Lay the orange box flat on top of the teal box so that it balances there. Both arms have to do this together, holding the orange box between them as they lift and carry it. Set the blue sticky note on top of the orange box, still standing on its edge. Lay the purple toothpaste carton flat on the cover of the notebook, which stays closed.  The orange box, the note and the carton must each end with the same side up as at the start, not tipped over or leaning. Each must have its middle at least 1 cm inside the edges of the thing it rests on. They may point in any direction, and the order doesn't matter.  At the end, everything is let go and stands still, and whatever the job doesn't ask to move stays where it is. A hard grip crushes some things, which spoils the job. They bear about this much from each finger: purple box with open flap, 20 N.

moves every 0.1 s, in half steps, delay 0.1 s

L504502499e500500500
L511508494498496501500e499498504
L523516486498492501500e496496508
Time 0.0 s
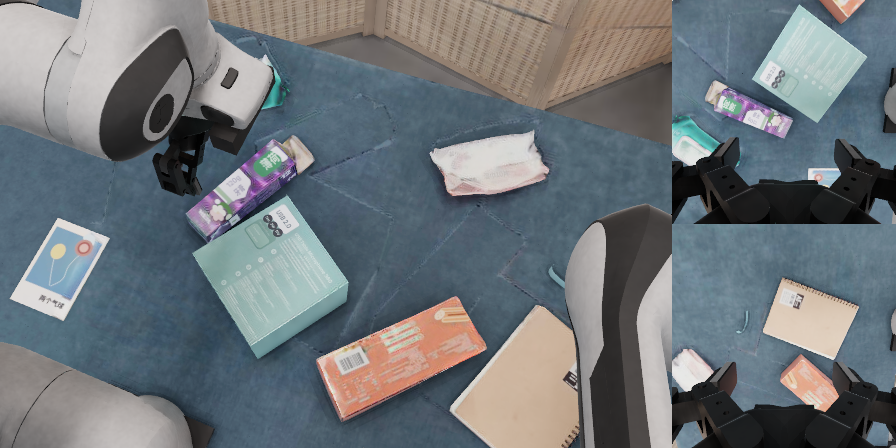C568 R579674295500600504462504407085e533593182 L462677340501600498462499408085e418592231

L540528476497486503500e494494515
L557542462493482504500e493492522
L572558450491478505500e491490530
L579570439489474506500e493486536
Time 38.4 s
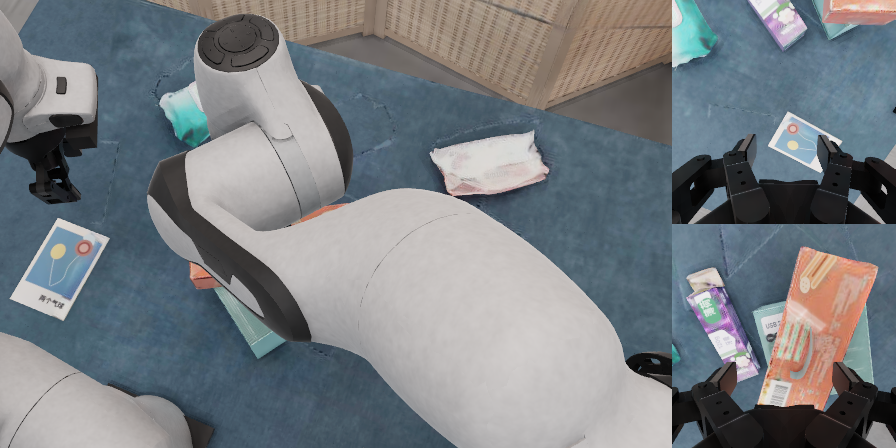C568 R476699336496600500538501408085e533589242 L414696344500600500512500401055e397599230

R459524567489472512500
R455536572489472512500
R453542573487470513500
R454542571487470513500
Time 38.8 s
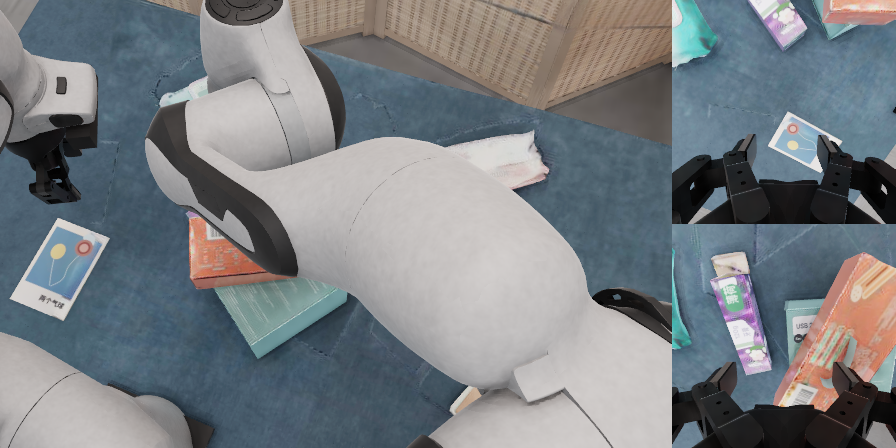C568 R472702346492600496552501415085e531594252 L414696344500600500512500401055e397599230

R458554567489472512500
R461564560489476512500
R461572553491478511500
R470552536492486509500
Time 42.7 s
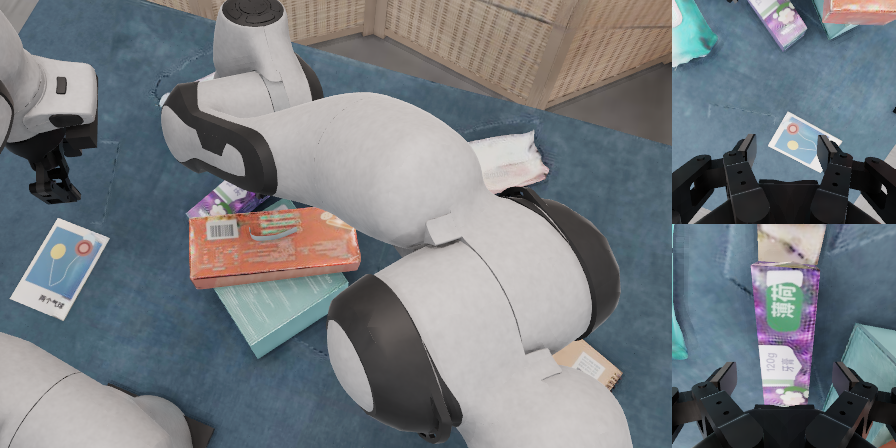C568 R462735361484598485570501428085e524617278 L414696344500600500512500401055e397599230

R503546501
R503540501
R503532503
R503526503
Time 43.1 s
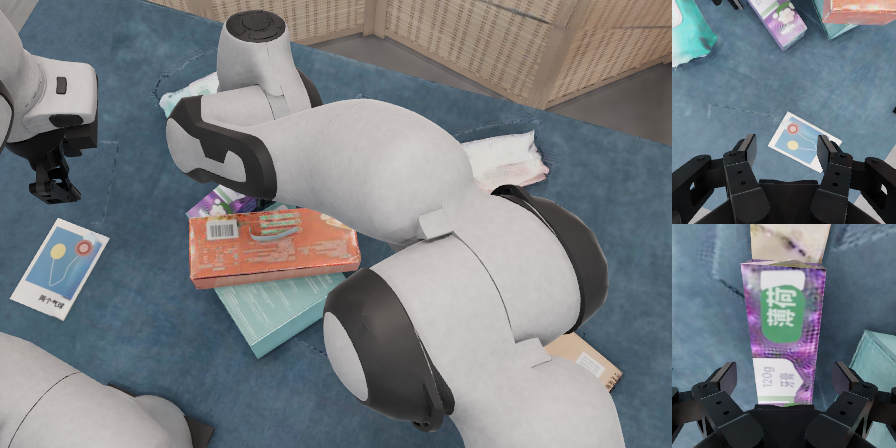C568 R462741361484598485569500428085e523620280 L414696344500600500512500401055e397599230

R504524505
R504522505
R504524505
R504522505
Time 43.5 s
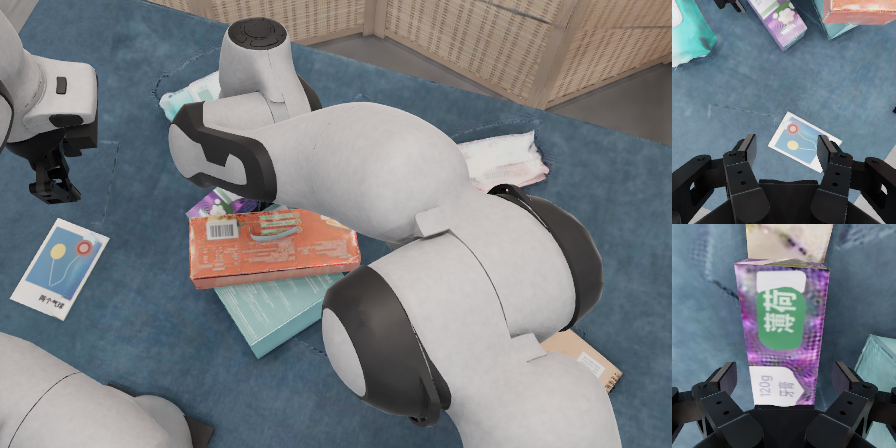C568 R462744361484598485569500428085e523622281 L414696344500600500512500401055e397599230

R504518505
R504512507
R504508507
R503504508
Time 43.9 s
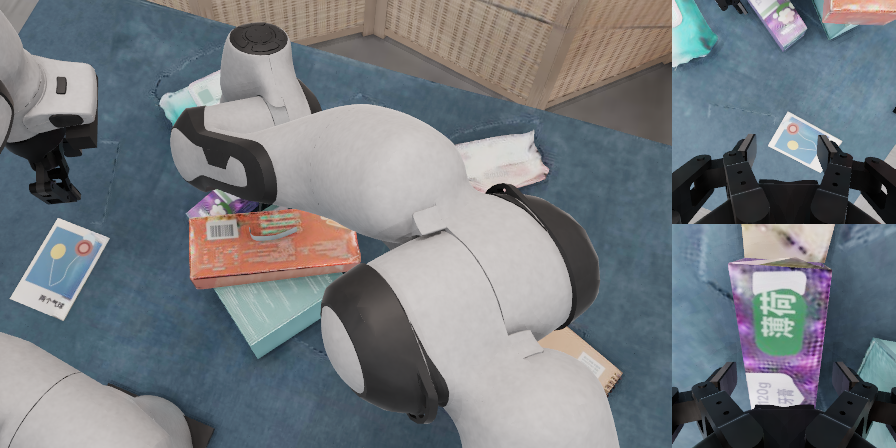C568 R462746360484597485569500428085e523622282 L414696344500600500512500401055e397599230

R503504508
R504504507
R504504507
R504504507
R504504507
R504504507
R504504507
R504504507
R502504506
R501504504
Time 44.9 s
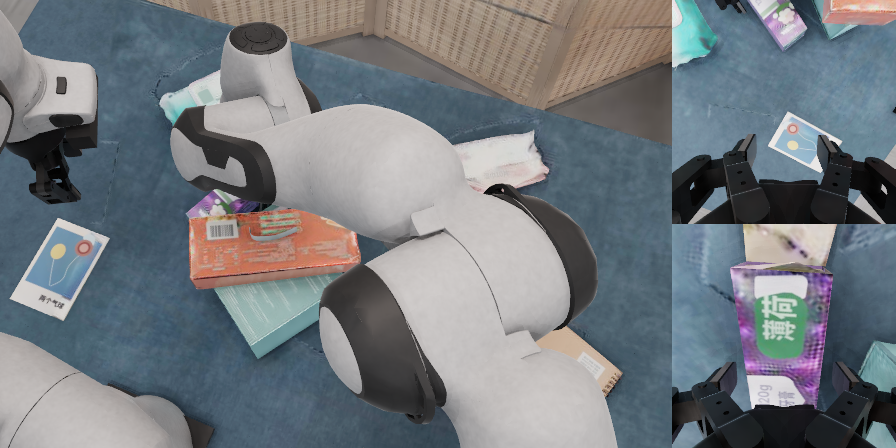C568 R463746361484598485569500428085e523623282 L414696344500600500512500401055e397599230

hold
hold
hold
hold
R502500499499498498471
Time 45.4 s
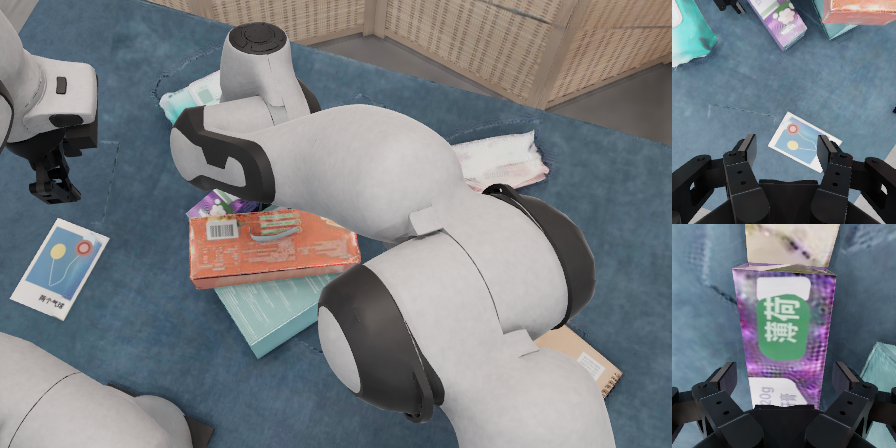C568 R462746361484598485569501428085e522623282 L414696344500600500512500401055e397599230

R502500499499498498471
R502500499499498498472
R504500499499498498488
R504500499
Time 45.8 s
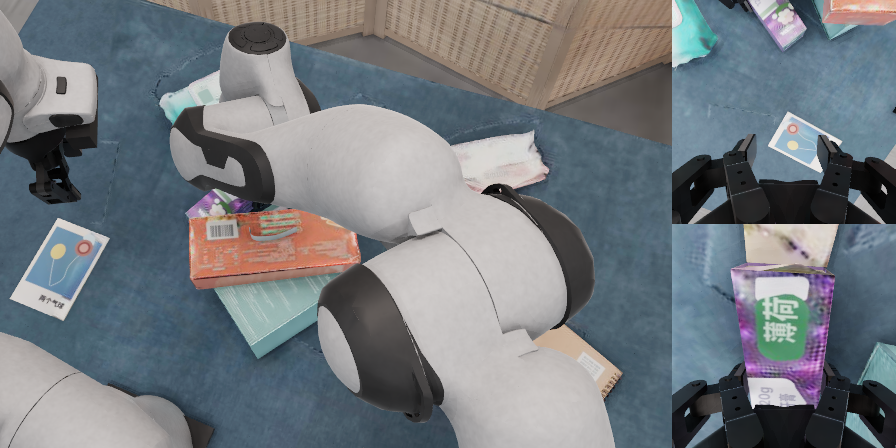C568 R462746362484598486570501428055e522623282 L414696344500600500512500401055e397599230

R504500499
R504500499
R504500499
R503500497
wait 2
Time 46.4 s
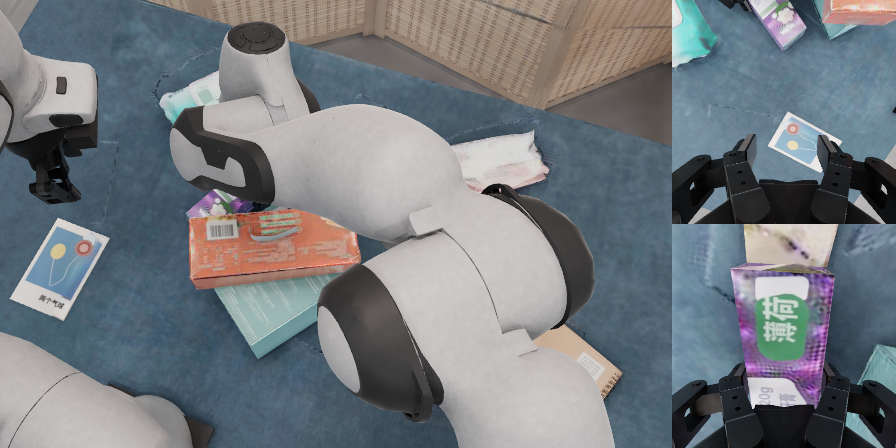C568 R462746362485598486570501429055e522623282 L414696344500600500512500401055e397599230

R504476501
R506452504
R517418530
R528390552
R538384563
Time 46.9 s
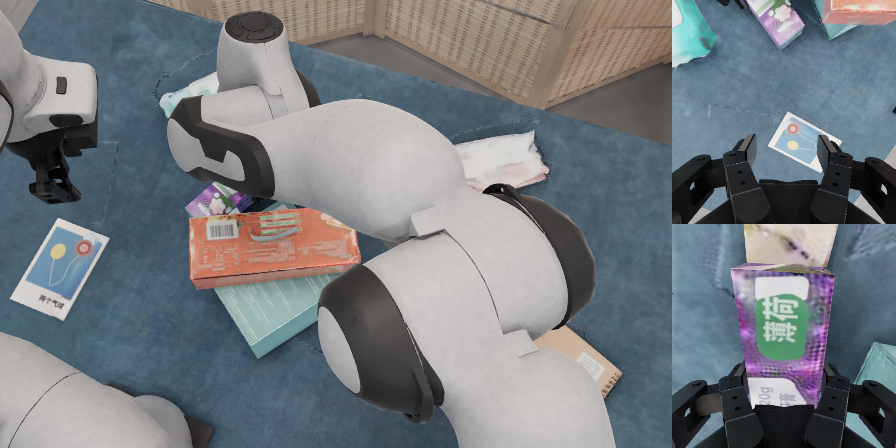C568 R463742364485598485571500429055e523623282 L414696344500600500512500401055e397599230

R542390568
R530428545
R516462522
R505488502
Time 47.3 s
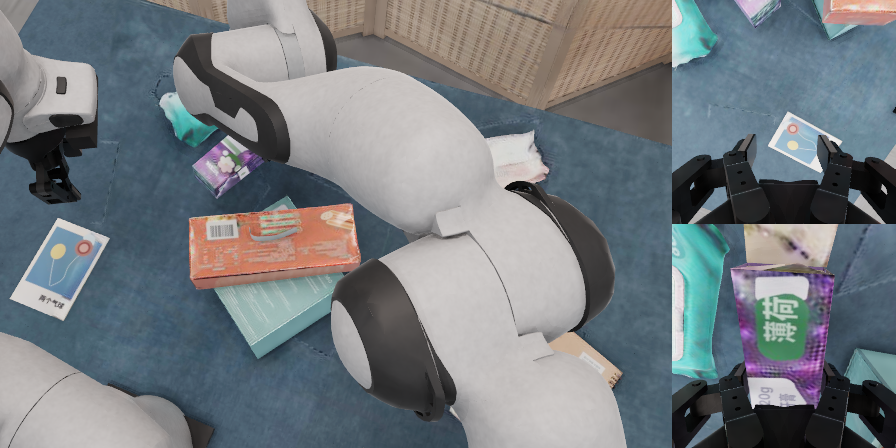C568 R468727374485598486570500429055e525621282 L414696344500600500512500401055e397599230

R500498494
R498500494
R498498494
R498496494
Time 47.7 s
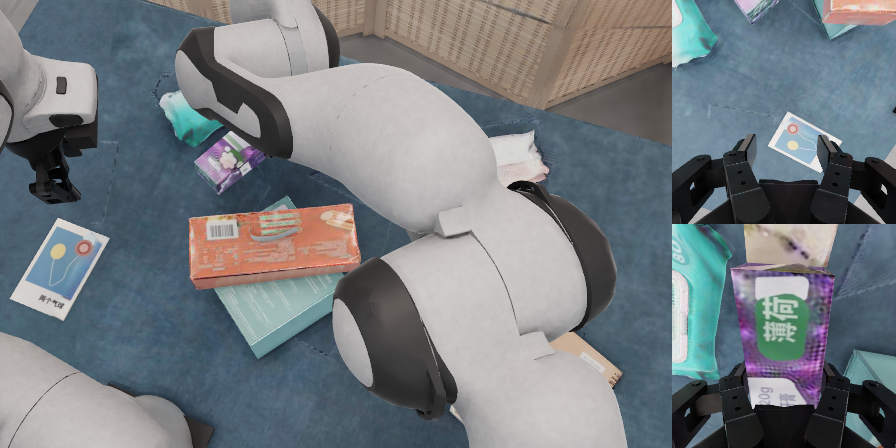C568 R469727374486598485570500429055e525622282 L414696344500600500512500401055e397599230

R498496494
R498496494
R498496494
R498496494
R498496494
R498496494
R499496496
R501496496
R501496497
R504496499
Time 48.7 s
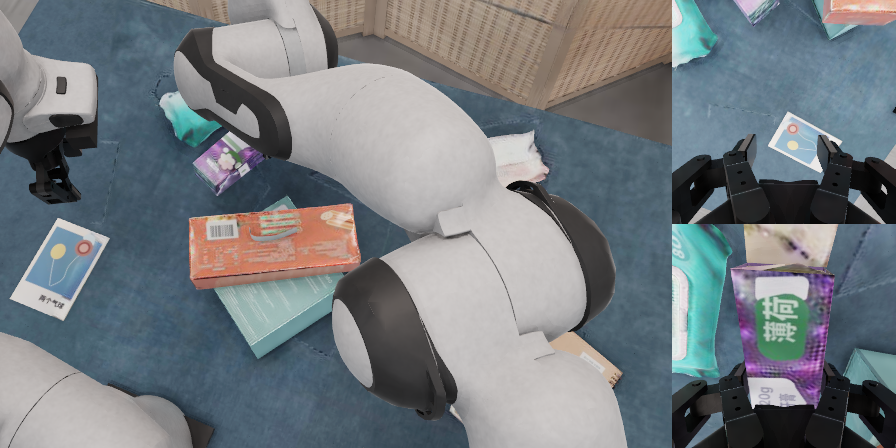C568 R468727374485598485570500429055e525622282 L414696344500600500512500401055e397599230

R504496499
R504496499
R504496499
R504496499
R503496497
R501496497
R501496497
R501498497
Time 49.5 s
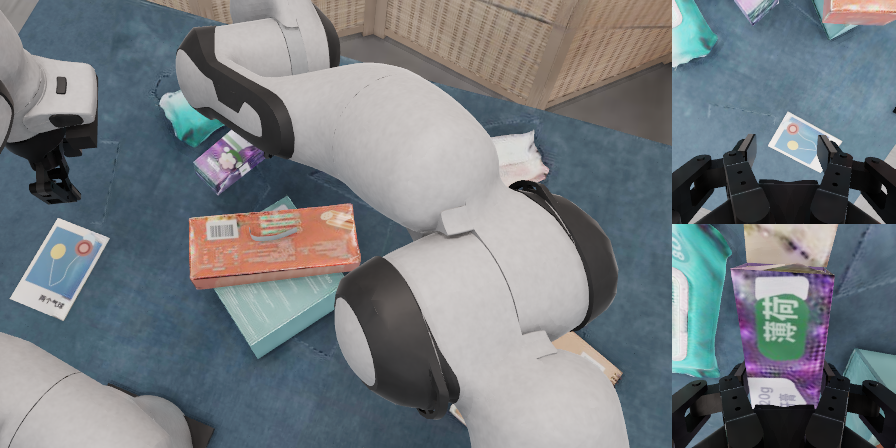C568 R468727374485598485570500429055e526622282 L414696344500600500512500401055e397599230

R501498497
R525496511
R550496523
R575496534
R590494541
R593494544
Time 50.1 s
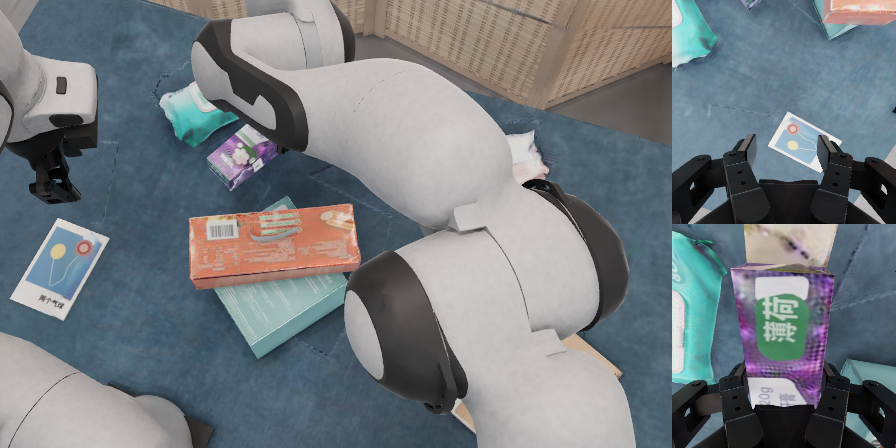C568 R475727376485598485570500429055e528622283 L414696344500600500512500401055e397599230

R564496533
R562498527
R565500522
R578502524
